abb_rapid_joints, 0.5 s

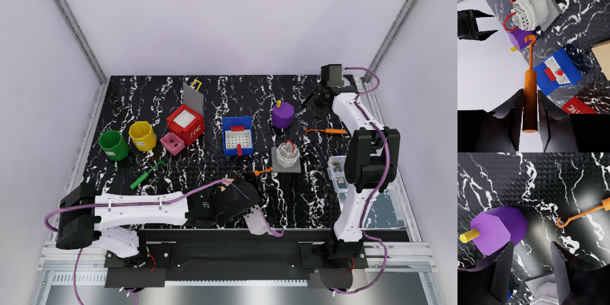R joints 1 114 93 -33 3 41, 494 -275 113, 58 -3 -82, -52 -79 -34, 40. L joints -79 81 57 -17 -26 81, 183 -45 191, 56 -58 -59, -25 56 -79, 16. Camera -176 11 952, 51 1 -86, 0 -100 -1
T_ROB_R: MoveAbsJ [1.3,113.8,92.5,-32.7,2.6,40.9], vmax, fine, tool0;
T_ROB_R: g_MoveTo 40.1;
T_ROB_L: MoveAbsJ [-78.6,80.6,57.0,-17.3,-26.4,81.2], vmax, fine, tool0;
T_ROB_L: g_MoveTo 15.8;

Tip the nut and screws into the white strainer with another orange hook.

T_ROB_R: MoveAbsJ [-1.8,120.7,106.5,-52.3,10.7,60.9], vmax, fine, tool0;
T_ROB_R: g_MoveTo 39.8;
T_ROB_L: g_MoveTo 0.0;
